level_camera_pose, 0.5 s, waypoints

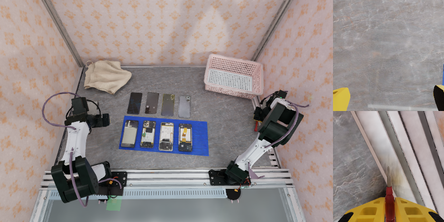R 550 932 494, 7 98 19, 92 1 -40, 10. L -345 836 431, -4 87 49, 100 0 10, 85. Camera 945, 1 86 50, 100 -2 0
R637733374507598519592501460010 L414709358496587549600500510085

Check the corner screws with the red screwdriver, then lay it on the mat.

R637722375508598518592499460000 L426702360501584554600502495085
